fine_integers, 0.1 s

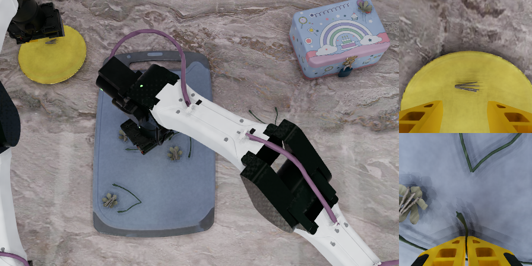R 321 103 21, 9 11 -99, 63 -78 -3, 1. L 544 344 47, 22 5 -97, 21 -98 0, 38. Camera -1 -10 871, 36 2 -93, 1 -100 -2
32148,10298,2076,-28897,-10157,-1833,139,54361,34355,4674,-30755,-3227,-3561,3762

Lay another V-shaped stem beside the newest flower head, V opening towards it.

32233,10482,2194,-28844,-10139,-1962,1371,54376,34357,4694,-30754,-3228,-3571,3894
